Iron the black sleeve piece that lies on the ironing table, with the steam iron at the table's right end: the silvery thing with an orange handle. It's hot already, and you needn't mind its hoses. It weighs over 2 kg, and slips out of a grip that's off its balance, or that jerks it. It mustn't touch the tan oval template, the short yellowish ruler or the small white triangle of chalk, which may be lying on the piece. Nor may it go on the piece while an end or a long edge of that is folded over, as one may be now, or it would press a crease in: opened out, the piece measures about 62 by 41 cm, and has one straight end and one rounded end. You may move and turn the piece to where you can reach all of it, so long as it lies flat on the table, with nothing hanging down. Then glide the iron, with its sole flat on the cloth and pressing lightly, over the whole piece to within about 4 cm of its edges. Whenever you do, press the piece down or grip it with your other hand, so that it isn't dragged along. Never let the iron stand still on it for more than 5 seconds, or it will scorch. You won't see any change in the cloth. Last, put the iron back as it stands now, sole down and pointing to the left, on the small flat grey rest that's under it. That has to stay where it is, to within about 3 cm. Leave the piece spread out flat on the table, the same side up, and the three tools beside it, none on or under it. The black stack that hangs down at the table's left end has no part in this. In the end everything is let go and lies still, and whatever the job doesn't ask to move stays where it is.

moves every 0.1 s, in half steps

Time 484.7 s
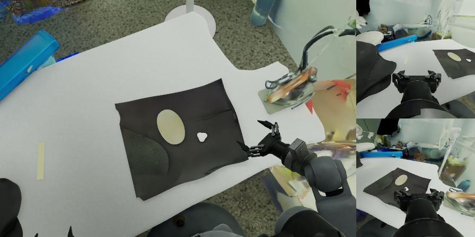C572 R557747320446559560573497569103e618705187 L402747240483560578598501520102e470696109

R480512501496504499500
R458524504495506496500
R439522504494504498500e509520529
R440522502494506500500e511518534
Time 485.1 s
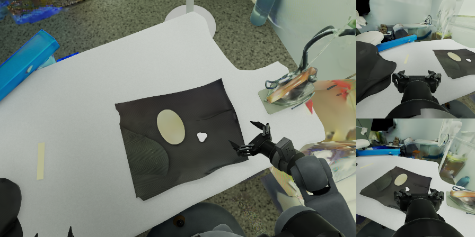C572 R551752321451563560576498565103e619707192 L402747240483560578598501520102e470696109

R442524501492504497500
R440524502492504497500
R444526501495504496500
R447528494493502495500
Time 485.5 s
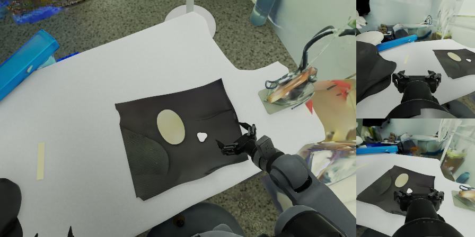C572 R541757323456567560580499560103e629706207 L402747240483560578598501520102e470696109

R448526496492502497500e551486607
R451524500495502496500e534498606
R446528502493504495500
R437532503491506495500
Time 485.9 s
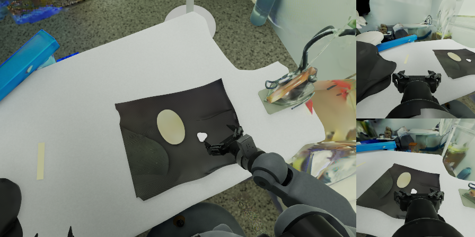C572 R531763323461572558583500556103e634707227 L402747240483560578598501520102e470696109

R430534505493506495500e478542620
R426536505491506495500e462548612
R419542507489508494500
R411542511489510494500
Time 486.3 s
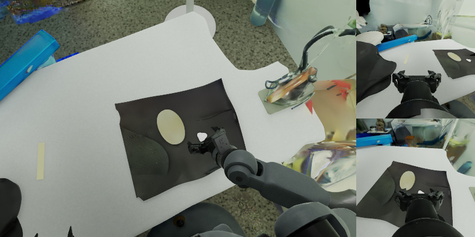C572 R516772324468577555587500550103e624719247 L402747240483560578598501520102e470696109

R406546507489510494500e400570583
R407544511491510495500
R421538508491508495500
R437532503491508497500e427530544
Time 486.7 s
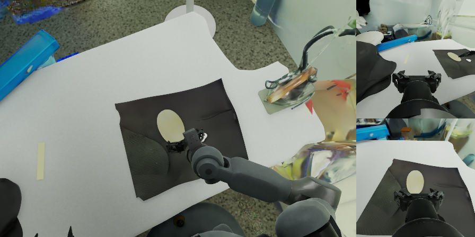C572 R500780324475582551590500543103e605731258 L402747240483560578598501520102e470696109

R466518505e466508535
R490506505
hold
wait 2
R500520500
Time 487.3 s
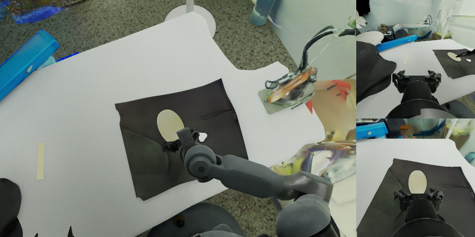C572 R497782325476583551591501542103e601732262 L402747240483560578598501520102e470696109

R502538501
R502548501e516480531
R504550499499498497500e517476540
R500530513
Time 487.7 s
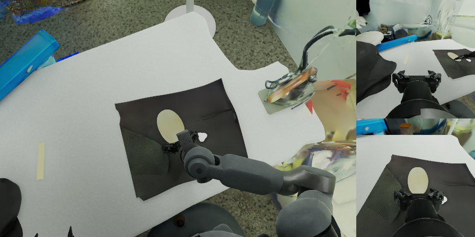C572 R497790325476583550591500542103e603729267 L402747240483560578598501520102e470696109

R496518518
R491506518e499484538
R493504513e503478546
R500500511503498499485
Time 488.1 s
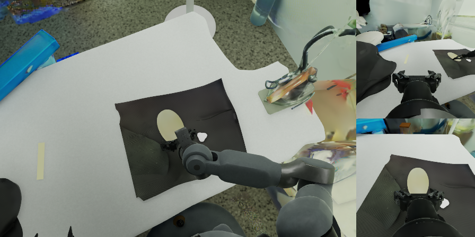C572 R496792328476583550590500543101e603727272 L402747240483560578598501520102e470696109

R501500503502500501485
R500500500500500500489
R501504496
R501504496
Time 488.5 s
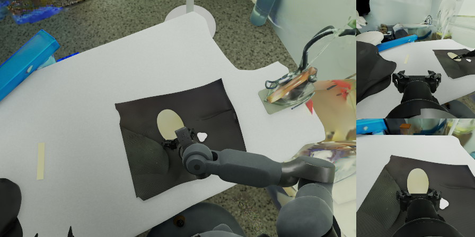C572 R496791329476583551590500543092e603726273 L402747240483560578598501520102e470696109

R501504496
R501504496500500500487
R501504498
R501504498
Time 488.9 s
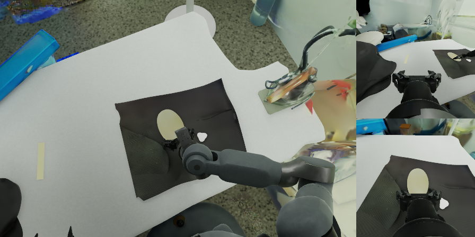C572 R496791329476583551590500543091e603726274 L402747240483560578598501520102e470696109

R501502498
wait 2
R501500498
R501490498e504484525
R501480498e505478534
R499472502
R495466509
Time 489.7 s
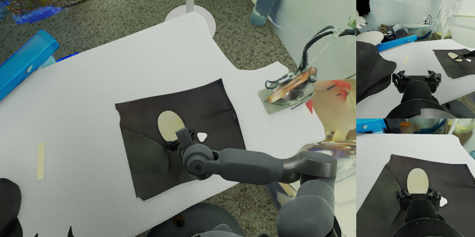C572 R497790327477584549590500543091e604723277 L402747240483560578598501520102e470696109

R494472511
R493480513e498492516
R495484513e499492515
R495484513
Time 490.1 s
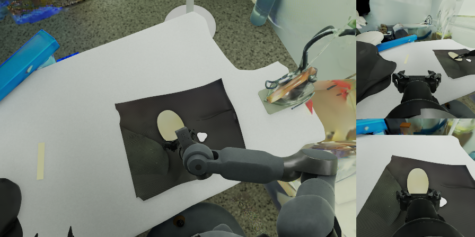C572 R496789327476584550590500543091e604722278 L402747240483560578598501520102e470696109

R496486511
R496486511
R497488509
R498492506
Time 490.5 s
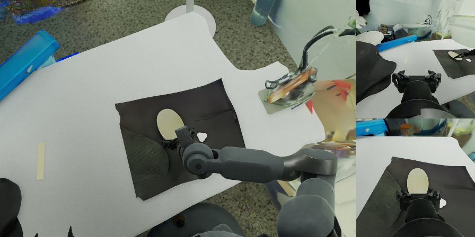C572 R496787328476583550590500543091e604722279 L402747240483560578598501520102e470696109

R499496504
hold
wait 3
R509486499 L521506514498504499500
R518470498 L541510528497508501500
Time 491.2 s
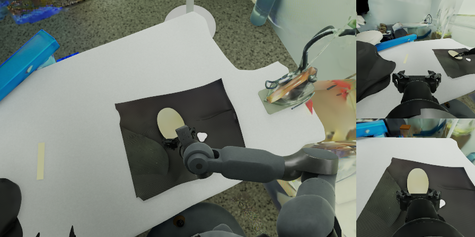C572 R497785329476583551590500543091e606721279 L404749242484561578598501519102e468697109

R533458497500498500490 L568514548496514501495
R543456492498496499490e552446521 L583518559496516501495e437496499
R567466492498488499490e581418518 L593516567496518499492e422498504
R582472496502482501490 L600522564494520498495
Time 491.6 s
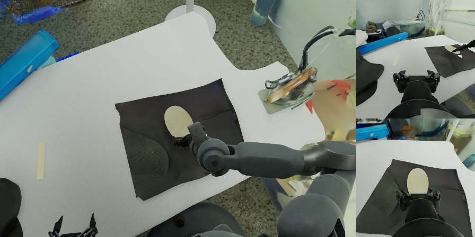C572 R507777328472583549588501548091e618708281 L420753253493564576600502508095e456697111

R599490491501480498490 L590518562496520501494
R600498487499478497490 L583516558496518501500
R605502491499478497490 L578516554496516501494e378504539
R605502491501478498490 L577514553496516499500e331478552
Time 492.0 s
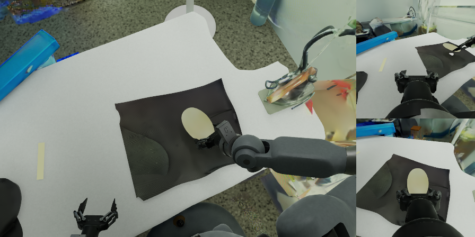C572 R526775327464582544579501562091e636682278 L437757265501567574600502496089e438702119

R610504490501478496490 L575518546494516500495
R614508485499478496490 L571520545496516501500
R620510486498476495490 L566518541496514501500
R627512488498476495490 L557518537496512501500e402500596
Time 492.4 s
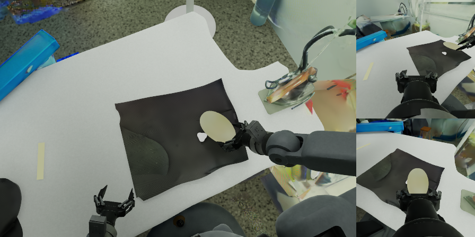C572 R546775325456582537566501575091e643653274 L451760274509569572599502487086e413702135

R631510492498476495490 L554516534495512502495e418502598
R631512490498476495490 L551516535495512502495
R631510492499476496490 L553516536496512501494
R631510490499476496490 L550516537496512501500
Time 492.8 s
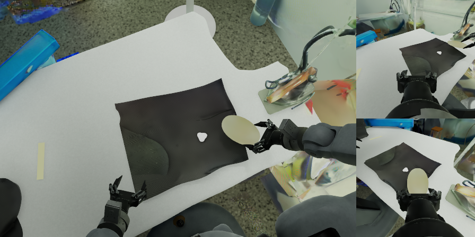C572 R569775323449582528549501587091e641635273 L462763281514572568598501479080e401704155

R631512492499478496490e481456510 L558516540496512501500e463510608
R628512493499478496490e484472515 L561518543496512501500
R618520491498480493490 L569520550496514501494
R610524495499484496490 L574524554495516502494e487508636
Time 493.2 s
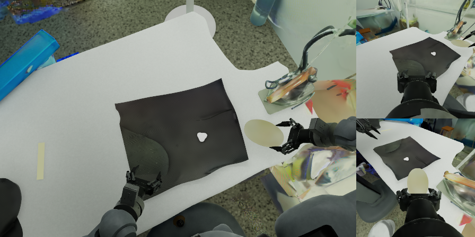C572 R591777321447582520534500594091e639631274 L476766291521574564595500469076e397708179

R587538493499488497490 L580524561495518502492e496504647
R575552493499494497490 L584526562495518502495
R549554494 L585528566495518502494
R539556493 L585530565493518502500e530488640
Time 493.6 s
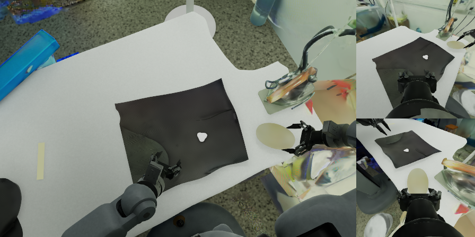C572 R603786321446582517530500595091e640639275 L496771303529576558590499457069e400709207

R522540493 L580528567492516504493e536478636
R515528493 L580528567494516504495
R508514494499500497514 L577528564495516502494
R505508493 L574530561493516502500e554470604
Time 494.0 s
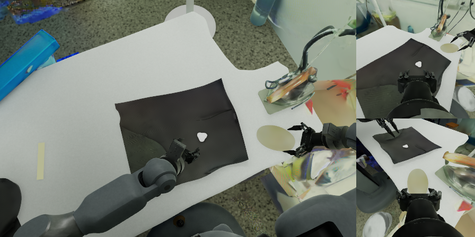C572 R606790321447583517530499595092e641644276 L512775314535579551585497447063e408707229

R502504494498500499510 L558524553495512502495e546464591
R501502496 L541520546497508503500
R501502496 L517516523
R501502496 L501506509
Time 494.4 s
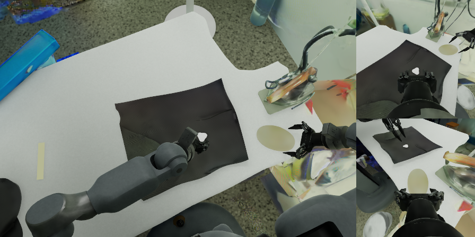C572 R605791321447583517530500595102e641644276 L522779323538580546581496441059e417703242

R501502496 L497502501
hold
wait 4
R504488499 L504520501
R507476498 L505538504
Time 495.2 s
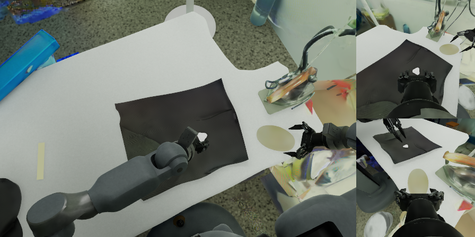C572 R606790320447583517531500595102e641643276 L522780323537580546581496441059e417703243

R510458495500498500500 L507554505e516492521
R510448491500494500500 L508556507e518486526
R501448492499484496490 L501538509
R487452493501476492490 L498524506
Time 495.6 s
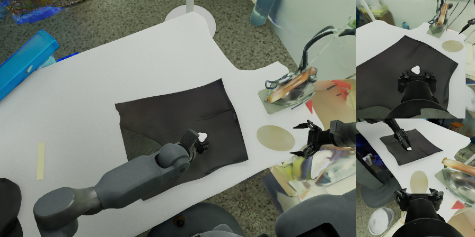C572 R607780318448585512523500597097e639634275 L524789324537581546581496441059e420701246

R463458502503466491478 L501510504500498500485e505478521
R451466501502458488483 L501508498499498502485e504468525
R443468505502456488474 L495508496501500504473
R442468507502456488482 L492508497499500502480
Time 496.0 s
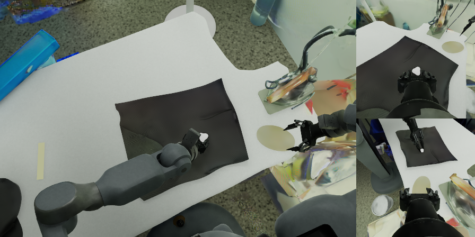C572 R599774317455589497493499600070e637629275 L525789325537580547581496442038e421697250

R443470505503456491475 L492508497499500502486
R443472505503458491483 L492508497499500502490e499476515
R456478503501466492482 L492498497499500502490e498468518
R461482503502472494489 L492490497499500502490
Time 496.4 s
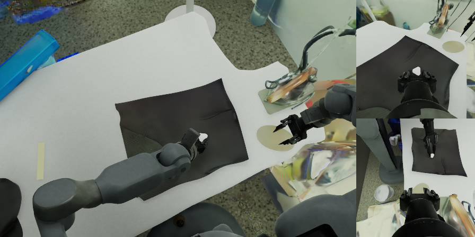C572 R591770318465593487466500594045e637629275 L524789325536581546581497442036e421694252

R478492501501486496494 L499482497
R487496500 L503474499
L505478504e497480509
L507486505e501484509
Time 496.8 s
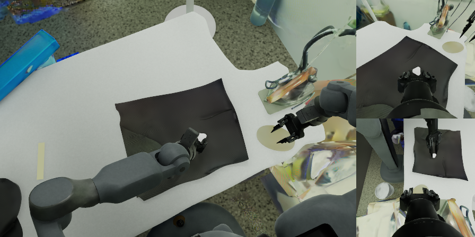C572 R589769318466593486463500593042e638630275 L523787324536581546582497442036e420692252

L508492501
L508492501
L508492501
L508492501
L508494501
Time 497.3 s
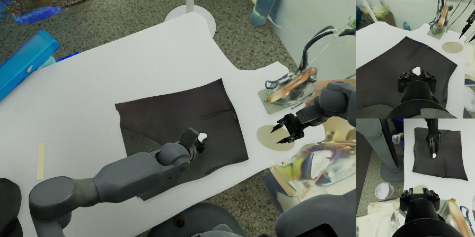C572 R589769318466593486462500593042e638630275 L523787324536581546581497442036e420691253

L504496501
hold
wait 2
R492488506504488495500 L494484494
R483476511510476489500 L486470486
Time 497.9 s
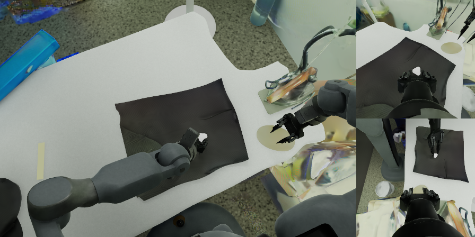C572 R588768318469594486457499590042e637629276 L523784324537581546581496442036e418690252

R472462518514466484500 L470460472
R468456518515460482500 L459458460500496500490e452464479
R459452526520450480500 L443470441500488500490e443474463
R454450528523444478500 L433484425501484503490
